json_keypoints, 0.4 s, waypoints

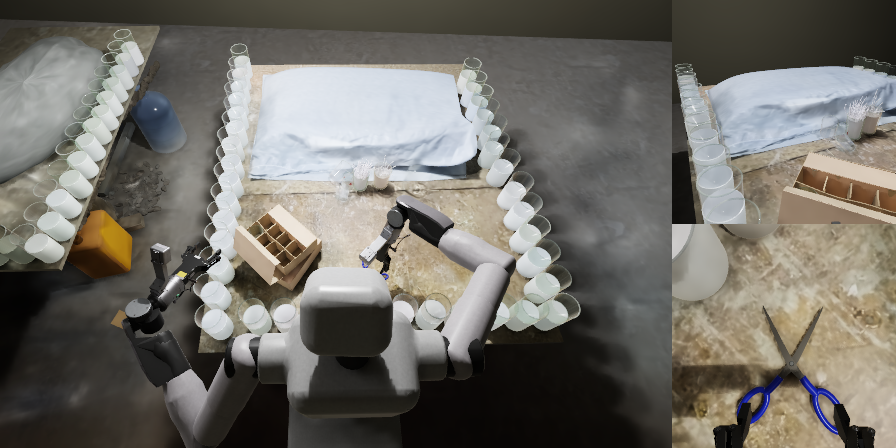R 394 -110 75, -24 24 -94, 70 71 0, 70. L 355 428 283, 88 -37 -31, -37 -93 5, 70. Camera -142 34 1265, 51 -1 -86, -1 -100 0
{"right": {"points": [423.1, -139.7, 187.4, 362.3, -142.5, 74.6, 425.2, -78.4, 74.9]}, "left": {"points": [249.2, 472.1, 319.8, 337.7, 386.0, 285.2, 371.4, 469.8, 281.0]}}

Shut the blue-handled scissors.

{"right": {"points": [413.6, -129.2, 147.4, 352.3, -132.7, 34.9, 415.5, -68.0, 34.7]}}
